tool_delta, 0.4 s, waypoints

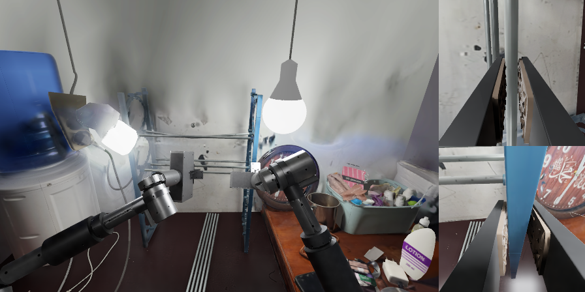R 112 357 613, 6 50 86, 100 2 -7, 14. L -85 360 680, 25 38 89, -3 92 -39, 8. Base. Camera 673, 0 35 94, 100 -1 0

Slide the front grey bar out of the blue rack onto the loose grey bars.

R500500500500500500498 L505499501500500500499 B500500500
